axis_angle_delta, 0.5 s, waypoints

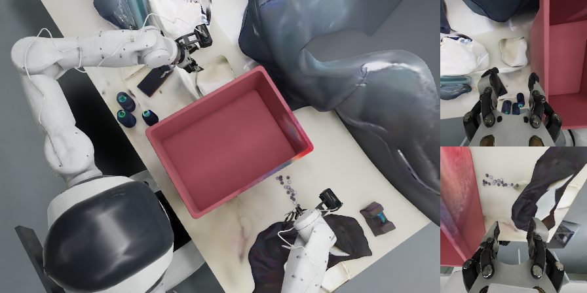R 495 -252 263, 15 2 -99, 12 -99 0, 59. L 452 404 320, 49 -6 -87, -12 -99 0, 59. Camera 289 -59 1477, 7 14 -99, 86 -51 -1

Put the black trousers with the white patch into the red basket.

right position: -0.7 -5.3 -2.6; rotation: -0.16 0.81 -0.56 2.1; gripper: 6.0
left position: -1.3 2.1 0.1; rotation: -0.02 -0.91 -0.42 2.7; gripper: 6.0
